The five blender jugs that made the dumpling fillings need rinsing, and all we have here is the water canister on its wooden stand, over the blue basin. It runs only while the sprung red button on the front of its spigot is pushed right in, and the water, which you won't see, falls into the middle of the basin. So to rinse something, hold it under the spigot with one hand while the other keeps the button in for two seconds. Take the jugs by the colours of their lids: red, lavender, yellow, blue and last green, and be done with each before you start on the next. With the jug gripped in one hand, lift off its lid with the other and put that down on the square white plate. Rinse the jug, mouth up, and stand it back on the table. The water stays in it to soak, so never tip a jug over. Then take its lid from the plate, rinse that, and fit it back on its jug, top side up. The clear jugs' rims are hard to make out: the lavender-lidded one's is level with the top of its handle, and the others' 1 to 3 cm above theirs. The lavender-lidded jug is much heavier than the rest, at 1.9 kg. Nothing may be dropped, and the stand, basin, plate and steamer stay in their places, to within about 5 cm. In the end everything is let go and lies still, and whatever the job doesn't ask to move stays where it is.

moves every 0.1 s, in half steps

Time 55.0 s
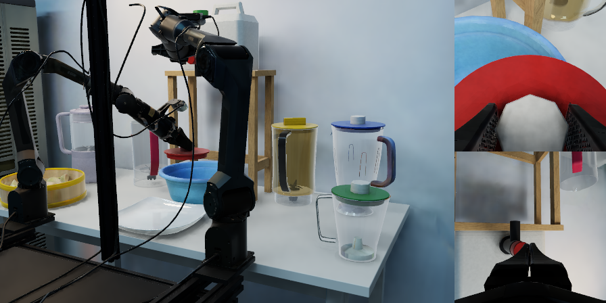C510 R466495589513533593401505512000 L471557587571564530537502407041

R504500511 L515474561500480500490
R509500518 L512476554502482500490
R510502524 L510478550502484500490
R512502528 L510478550502482500490
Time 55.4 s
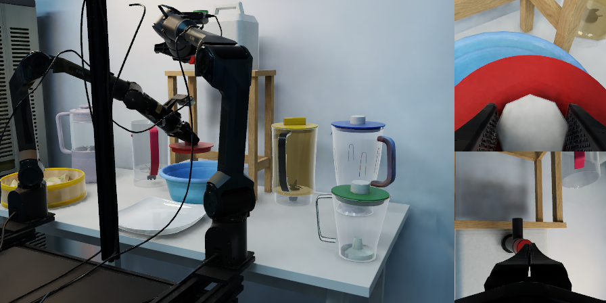C510 R468494591513533594401504513000 L473555596567564537546503411041

R508504526 L507480544502484498490
R510506528 L505482535502488498490
R510506528 L504484527502490500490
R510506526 L503486521502492500490
